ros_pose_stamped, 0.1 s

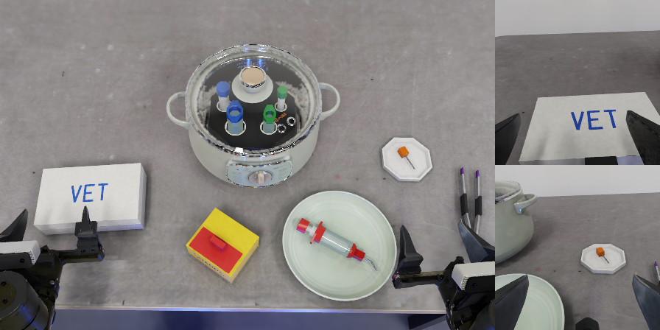R 234 -264 120, 96 16 -23, 14 -99 -8, 88. L 234 317 118, 96 12 -24, 11 -99 -4, 88. Camera -1 5 754, 47 2 -88, 4 -100 0
right_pose: {position: {x: 0.2336, y: -0.2643, z: 0.1201}, orientation: {x: -0.784, y: -0.029, z: -0.615, w: 0.076}}
right_gripper: {position: 0.0882}
left_pose: {position: {x: 0.2339, y: 0.3171, z: 0.1185}, orientation: {x: -0.787, y: -0.031, z: -0.614, w: 0.053}}
left_gripper: {position: 0.0882}

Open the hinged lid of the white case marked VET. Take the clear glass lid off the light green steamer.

right_pose: {position: {x: 0.2416, y: -0.2539, z: 0.1230}, orientation: {x: -0.790, y: -0.038, z: -0.607, w: 0.079}}
left_pose: {position: {x: 0.2332, y: 0.3152, z: 0.1154}, orientation: {x: -0.796, y: -0.033, z: -0.602, w: 0.050}}
left_gripper: {position: 0.0564}
